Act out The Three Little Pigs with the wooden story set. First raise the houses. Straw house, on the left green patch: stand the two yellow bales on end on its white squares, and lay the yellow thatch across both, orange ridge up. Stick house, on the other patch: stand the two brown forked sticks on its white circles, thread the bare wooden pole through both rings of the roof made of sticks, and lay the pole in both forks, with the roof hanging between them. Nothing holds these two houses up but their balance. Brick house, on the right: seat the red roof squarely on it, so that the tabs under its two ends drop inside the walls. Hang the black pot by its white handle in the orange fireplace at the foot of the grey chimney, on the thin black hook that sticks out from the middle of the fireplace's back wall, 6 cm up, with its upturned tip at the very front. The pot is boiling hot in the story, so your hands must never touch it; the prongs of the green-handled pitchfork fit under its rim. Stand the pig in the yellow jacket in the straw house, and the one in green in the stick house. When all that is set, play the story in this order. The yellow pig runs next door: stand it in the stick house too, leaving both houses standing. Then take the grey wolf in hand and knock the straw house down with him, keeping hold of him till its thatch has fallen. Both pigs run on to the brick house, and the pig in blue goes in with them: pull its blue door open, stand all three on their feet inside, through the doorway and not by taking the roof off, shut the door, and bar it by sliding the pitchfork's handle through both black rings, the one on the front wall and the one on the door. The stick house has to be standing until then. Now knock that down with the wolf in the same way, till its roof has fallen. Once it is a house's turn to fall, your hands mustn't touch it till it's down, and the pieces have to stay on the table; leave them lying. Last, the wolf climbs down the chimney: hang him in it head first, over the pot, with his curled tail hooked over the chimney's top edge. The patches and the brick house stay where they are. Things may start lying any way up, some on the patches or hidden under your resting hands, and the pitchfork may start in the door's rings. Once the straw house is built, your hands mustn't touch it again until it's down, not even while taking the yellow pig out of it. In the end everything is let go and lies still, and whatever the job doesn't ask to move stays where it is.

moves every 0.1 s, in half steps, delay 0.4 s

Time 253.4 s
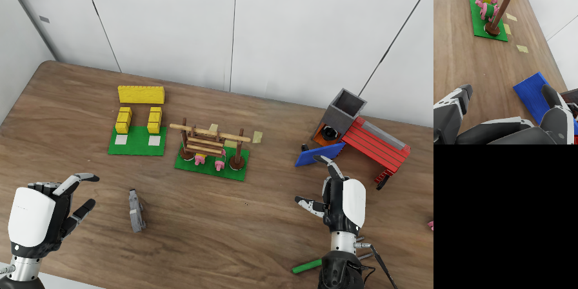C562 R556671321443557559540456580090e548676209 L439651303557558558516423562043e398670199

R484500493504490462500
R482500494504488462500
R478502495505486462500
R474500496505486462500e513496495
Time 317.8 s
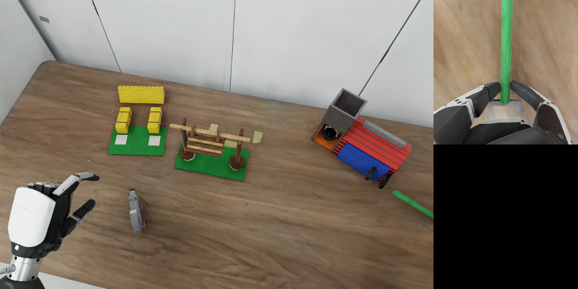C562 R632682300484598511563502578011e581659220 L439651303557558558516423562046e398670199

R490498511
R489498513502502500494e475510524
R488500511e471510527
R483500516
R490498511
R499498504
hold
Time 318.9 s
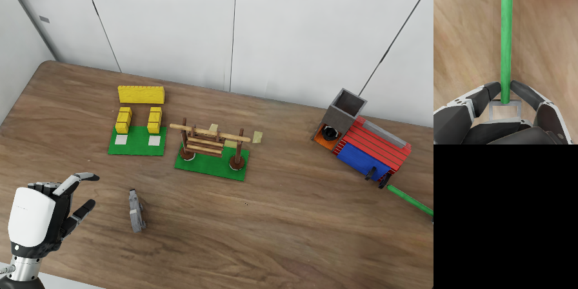C562 R629681303483598512563501578011e577660224 L439651303557558558516423562047e398670199

R489502507
R489502507e479506517
R490500509e476506522
R486500511
R486500511
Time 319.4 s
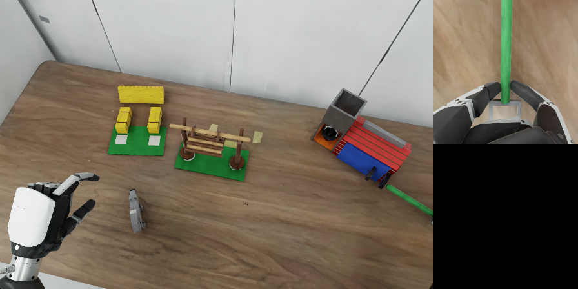C562 R629681303484598511563501578011e575661225 L439651303557558558516423562047e398670199

R490500509
R491500506
R495498503
Re492502508
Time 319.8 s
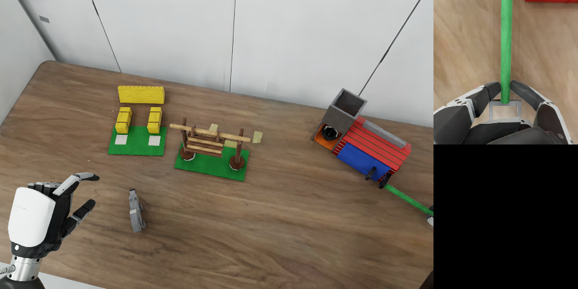C562 R627681304484598512563501578011e573661227 L439651303557558558516423562047e398670199

Re492502508
R497500503
hold
hold
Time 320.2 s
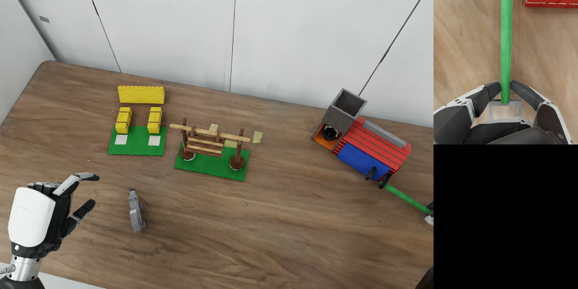C562 R626681305484598511563501578011e572662228 L439651303557558558516423562047e398670199

hold
R493500506
R484500512
R477500518500502502494
R475500518
R484500512
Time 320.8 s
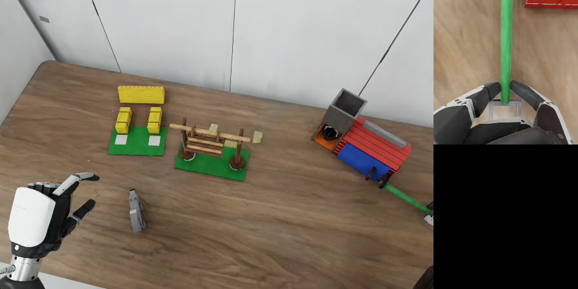C562 R626681305484598512563501578011e571662229 L439651303557558558516423562047e398670199

R486500511e479502517
R488500509e478502520
R483500514
R483498514
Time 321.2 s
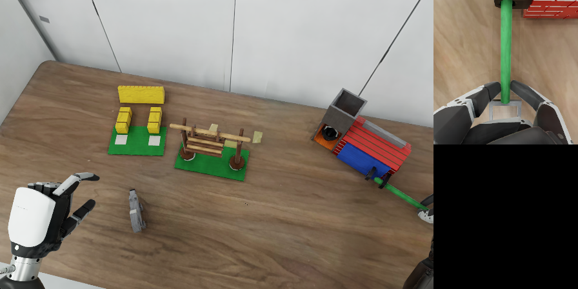C562 R622681308483598512564501577011e568662231 L439651303557558558516423562047e398670199

R486498511
R486500509
R490500509
R495500503
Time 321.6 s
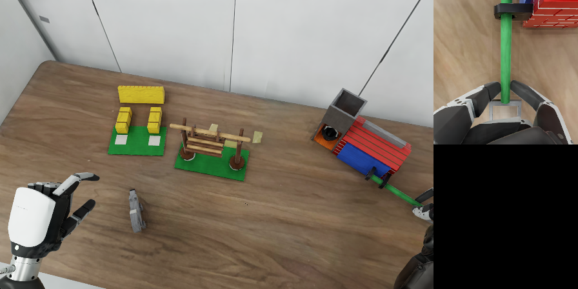C562 R620681310483598512564501577011e565663234 L439651303557558558516423562047e398670199

Re490500509
Re490500509
hold
hold
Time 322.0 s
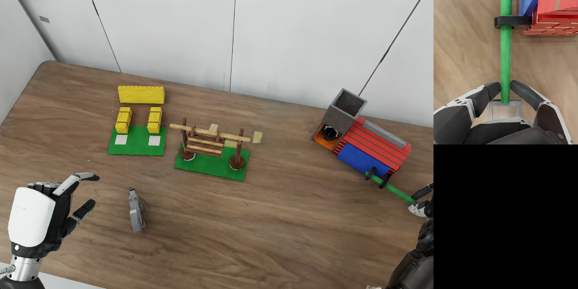C562 R618681311484598512564501577011e564663235 L439651303557558558516423562047e398670199

hold
hold
R490502509
R479502517
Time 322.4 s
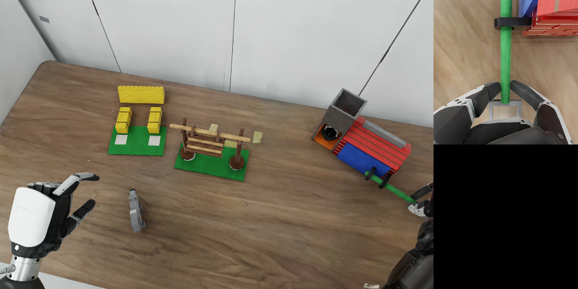C562 R618681311483598512564501577011e563663236 L439651303557558558516423562047e398670199

R472500523
R471498525
R472498523
R476500520e470498521
R481500515e470498521
R481500515
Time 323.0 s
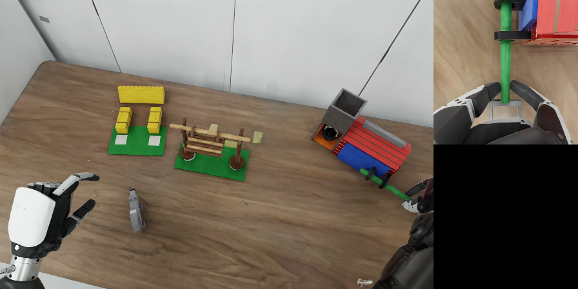C562 R614681315483598512564501577011e559663239 L439651303557558558516423562047e398670199

R485502514
R488504511
R492502508
R495502505
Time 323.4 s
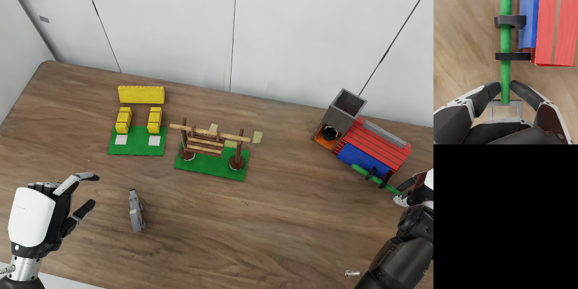C562 R610681317483598512564502577011e556662241 L439651303557558558516423562047e398670199

R497502505500500500514
R499502502500500500511e488498509
R500502502500502500507e489498507
hold
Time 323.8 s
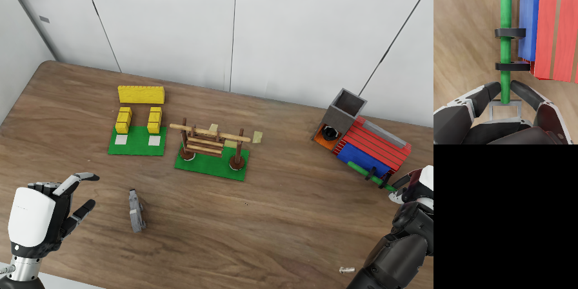C562 R609681318483598512564502577011e554662242 L439651303557558558516423562047e398670199

hold
hold
R500496500502500500516
R498494500502500500516
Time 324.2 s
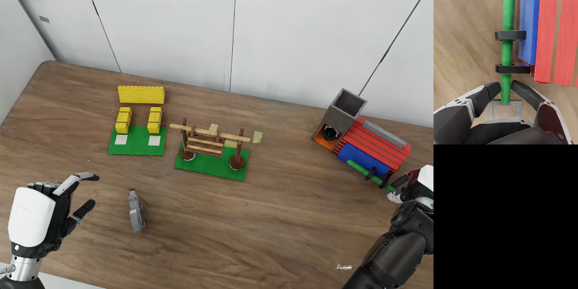C562 R608681319483598512564502577012e553662243 L439651303557558558516423562047e398670199

R498496500500500500510
hold
hold
hold
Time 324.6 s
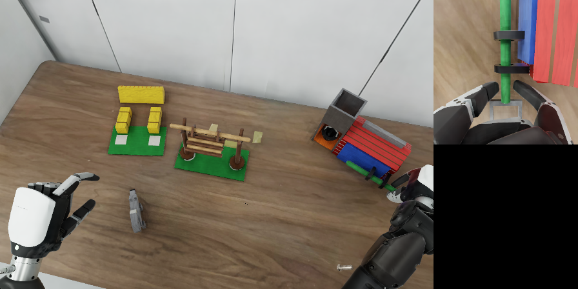C562 R608681319483598512564501577023e553662243 L439651303557558558516423562047e398670199

hold
R503478497
R507454494
R511440495501498496500
R516438496502496489500
R511458493502492481500
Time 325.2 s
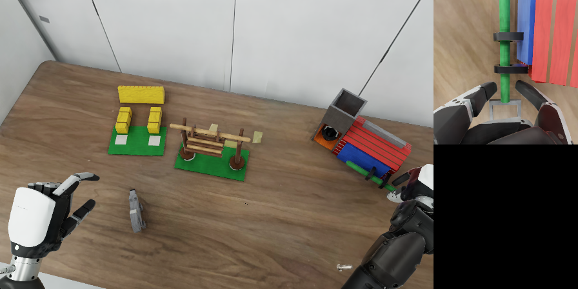C562 R608680319482598512564502577023e553661244 L439651303557558558516423562047e398670199

R504476493500490473500
R498486490501486467500
R493492487500482465500
R488494484498480464500
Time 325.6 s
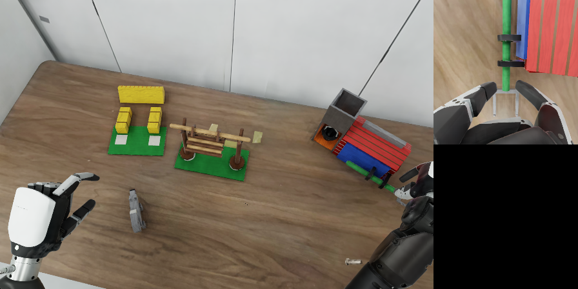C562 R609669319489599513561496579023e555661244 L439651303557558558516423562047e398670199

R484492485498480464500e494526456
R480492484498480466500
R474494485498478466500
R470496484498478466500
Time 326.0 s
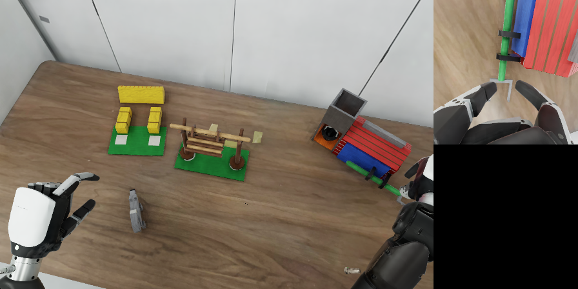C562 R607666318508599513551484585023e555664239 L439651303557558558516423562047e398670199

R467498483496478466500
R465498481497476468500e534514433
R461500482497474468500e543510428
R462500480496474466500
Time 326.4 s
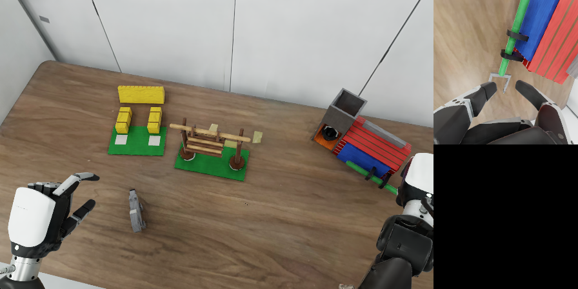C562 R602663316528594516533474591023e555668231 L439651303557558558516423562047e398670199

R456502479495474468500
R448504481495472470500
R445504482497470470500e545494438
R442506481497470470505e553488438
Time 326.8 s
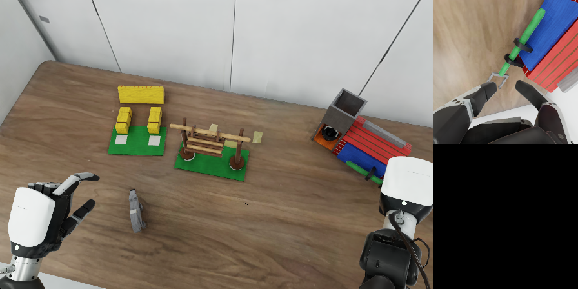C562 R594661314545587522512470595023e559670221 L439651303557558558516423562047e398670199

R442508479495470470505
R438510480496468472505
R434510480498466474505
R432512481498466474505e544480461
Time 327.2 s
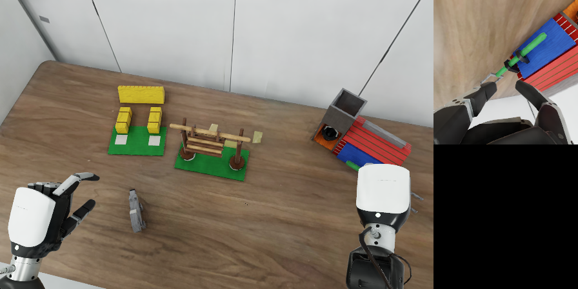C562 R583661312556577530488471595024e564670211 L439651303557558558516423562047e398670199

R430516479497468476505e550476466
R428514480498466474505
R424512481500464475505
R423514479501464479505
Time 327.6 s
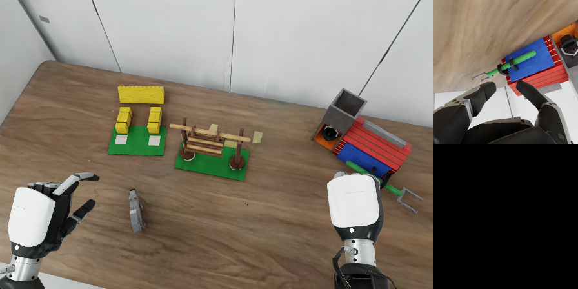C562 R568662309561566544461477589026e571668203 L439651303557558558516423562047e398670199

R425518476499466480505e534478488
R453514482499478486500e534478498
R449512485499478486505
R440506487505472485500
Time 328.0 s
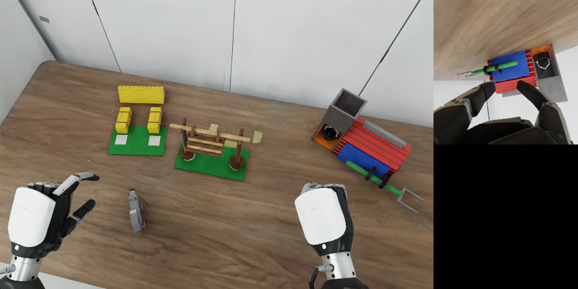C562 R555663306559557557441483579028e577665200 L439651303557558558516423562047e398670199

R448504489504476489500
R447510486501476487500e523484509
R439510485503472485500e524482515
R448508487504476489500
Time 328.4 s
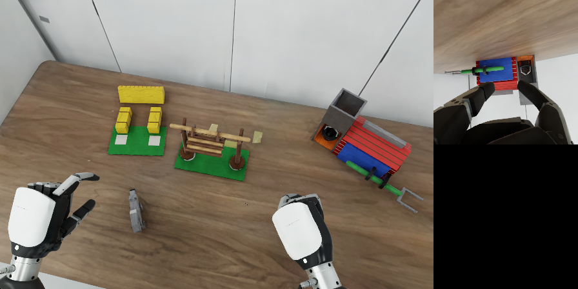C562 R544666303555550567427489568029e581662199 L439651303557558558516423562047e398670199

R447508486504476489505
R439508483505472487505
R447508486504476489505
R445512486504476491505e513488522
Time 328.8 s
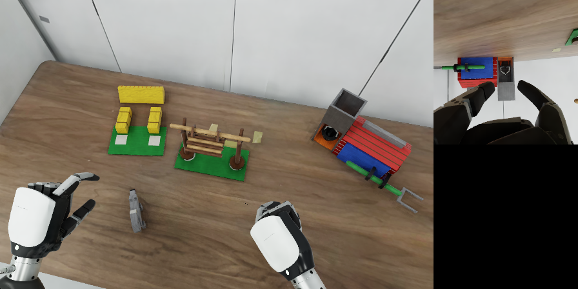C562 R533668299546546576417494555029e583660200 L439651303557558558516423562047e398670199

R437512484506472488505e513488528
R445510484504476489500
R445508484506476490505
R436510482508472490500
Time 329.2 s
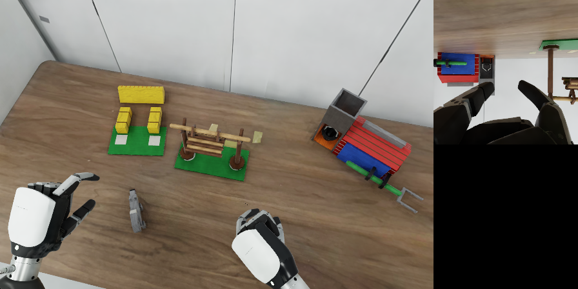C562 R523669297537540584409498542031e584660203 L439651303557558558516423562047e398670199

R445512484504476493500
R443510484506474492500e501494533
R434510482508472490500e499494541
R443510484506476492500
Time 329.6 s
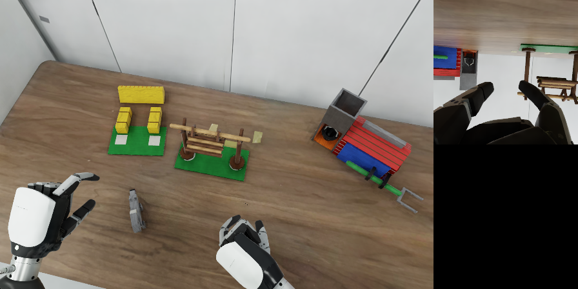C562 R512671293525534591403504525033e585658207 L439651303557558558516423562047e398670199

R441508485508474492505
R434510482510472491505
R441510485509476494505
R439508483509476496505e488496544
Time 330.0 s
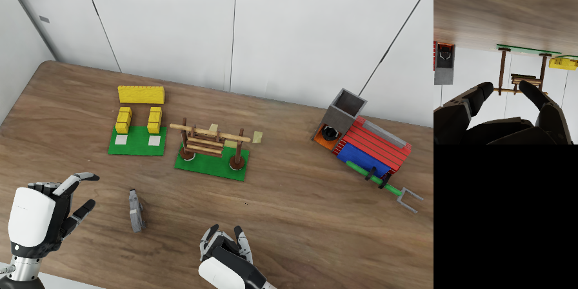C562 R501673289511529595401508509033e584658212 L439651303557558558516423562047e398670199

R432510483511472493500e486494553
R439510483509474494500
R437508486511476493500
R431510485513476495500
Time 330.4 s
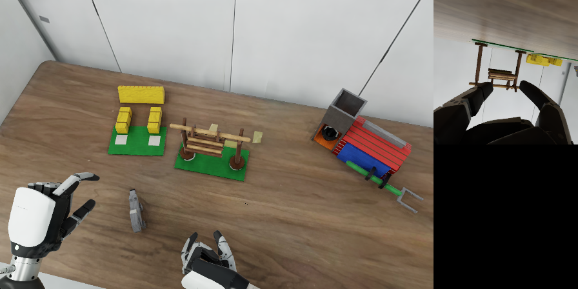C562 R491675286497523597401512494035e581659218 L439651303557558558516423562047e398670199

R428510484511476495500
R427510488510480498500e464496558
R431510494510484500500e463494560
R437508496512486499500
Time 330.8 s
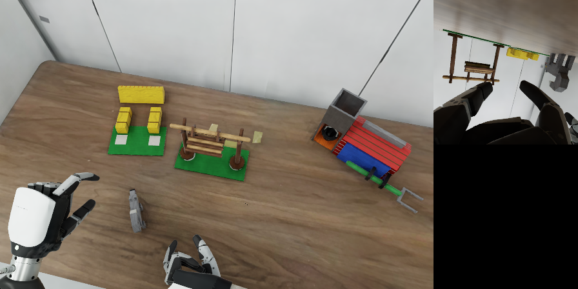C562 R479677283482516597404518479035e577659226 L439651303557558558516423562047e398670199

R450508497510488500500
R467506499504492501500
R474504504502498501500e481492531
R477504505503502503500e481492531
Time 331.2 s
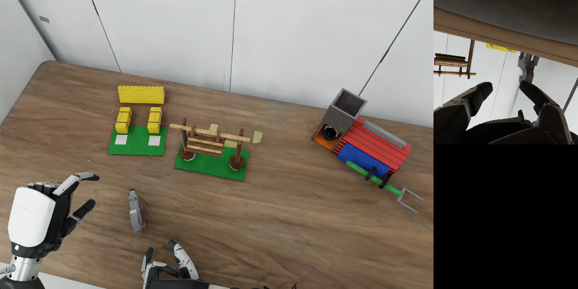C562 R466679280471510595407521469035e571659234 L439651303557558558516423562047e398670199

R477504507503504503500
R481504506
R483504506500504502500
R485502506e483498516
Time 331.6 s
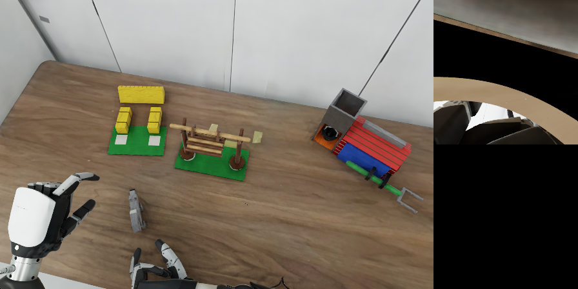C562 R461680281469506595407520468035e566660238 L439651303557558558516423562047e398670199

R485502506501504504500e484496518
R484502504
R491502504
hold
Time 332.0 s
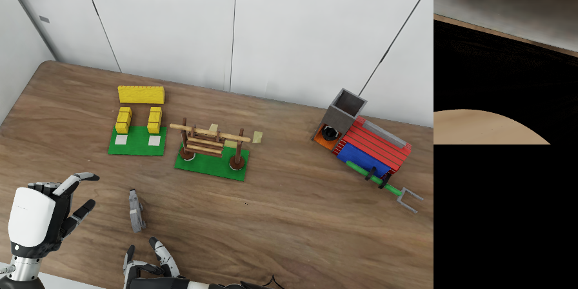C562 R458681282471506596406519471035e563660241 L439651303557558558516423562047e398670199

hold
hold
hold
R497500515
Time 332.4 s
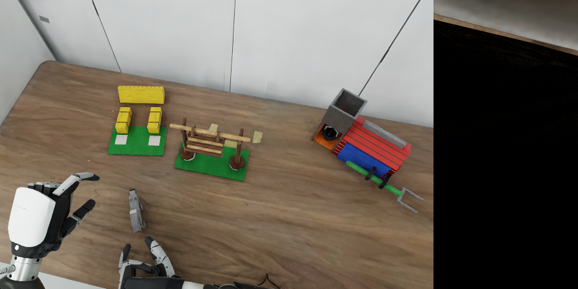C562 R456681283472505596406518471035e561659243 L439651303557558558516423562047e398670199

R496500526500502500500
R496500526
R494498520
R494498518500500500500
R494500518
R495498515e492490518
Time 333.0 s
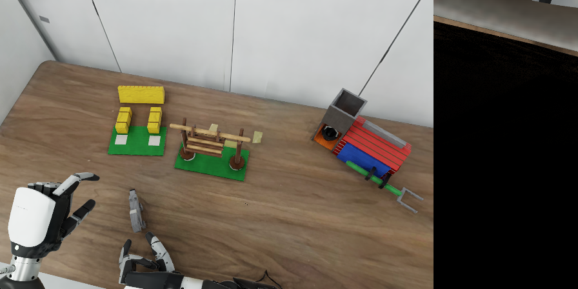C562 R455681286473505596405518473035e560659244 L439651303557558558516423562047e398670199

R497500513e493490516
R496496511502500500481
R496496507500500500481
R497496505500500500490
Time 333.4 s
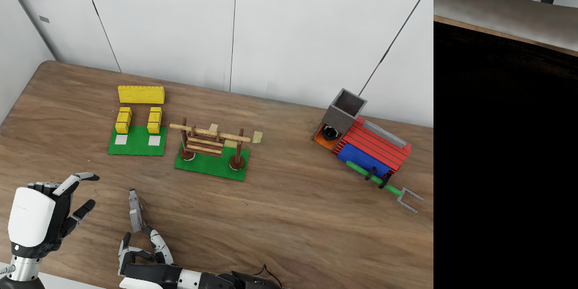C562 R455681290474506596405518473036e558658246 L439651303557558558516423562047e398670199

R499498502
R499500502500500500487
R499498502500500500487
hold
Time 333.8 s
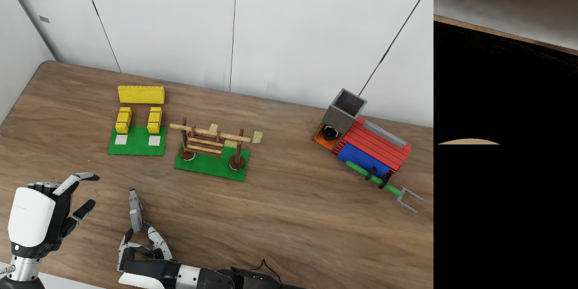C562 R454681291474505596405518473021e557657248 L439651303557558558516423562047e398670199

hold
hold
hold
R500478502
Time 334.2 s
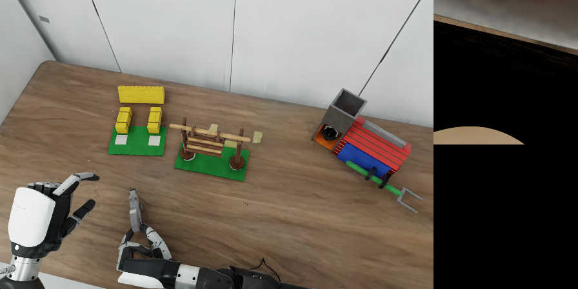C562 R454680292474505596405518473014e558656249 L439651303557558558516423562047e398670199

R500458502
R507442503508502498491
R516442507513502493491
R548438520513514493491
R576426534513526495491e552456519
R593424540511536502491e557460507
R595430539505538505491
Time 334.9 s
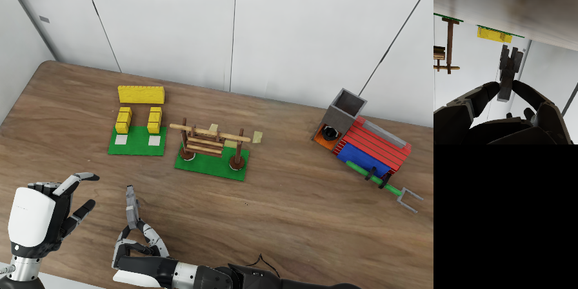C562 R454673292475504597406520474014e560653251 L439651303557558558516423562047e398670199

R583446532499532506491
R568456527497526507491
R554468522497522507491
R543474517499518506491e517482504
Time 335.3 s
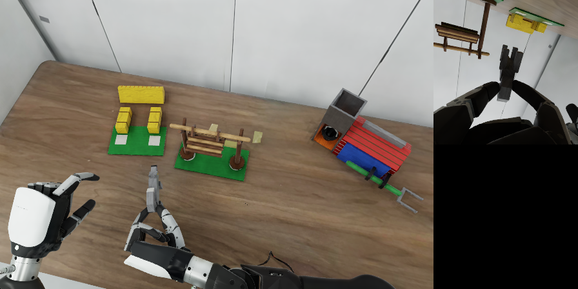C562 R469660300497498600402522497014e567648252 L439651303557558558516423562047e398670199

R535482517497514503491e515476511
R526486516496508501491
R520484516498506500491
R520486514500506500491
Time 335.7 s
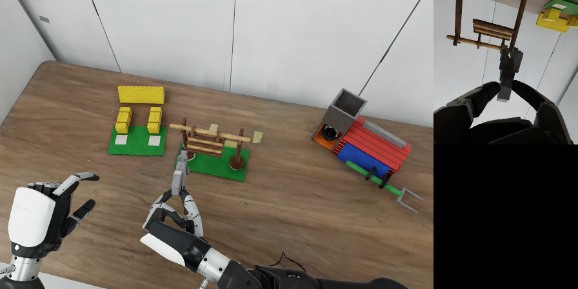C562 R480653305513500599402517513014e572645252 L439651303557558558516423562047e398670199

R517488512500506498491
R515492511498506499491e505482511
R515490511500506500491
R514490509500506500491
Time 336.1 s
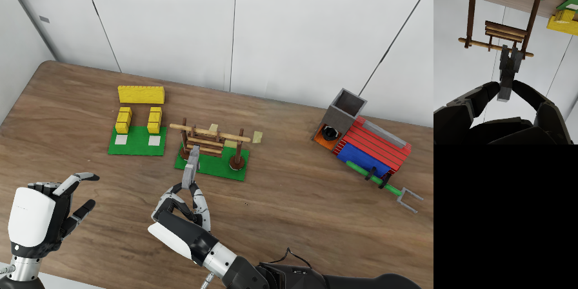C562 R484651308517503598403517516014e574643253 L439651303557558558516423562047e398670199

R512494506
R507494503
R505496503e504488507
R502498501e501490506
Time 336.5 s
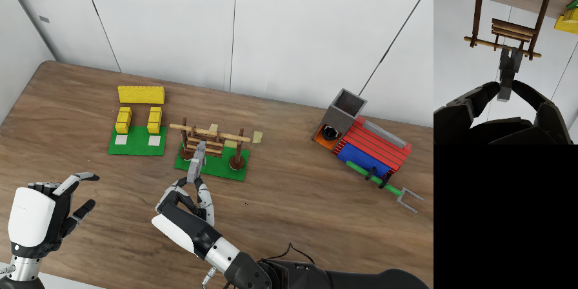C562 R486650310521505598404518520014e575641254 L439651303557558558516423562047e398670199

hold
hold
hold
hold
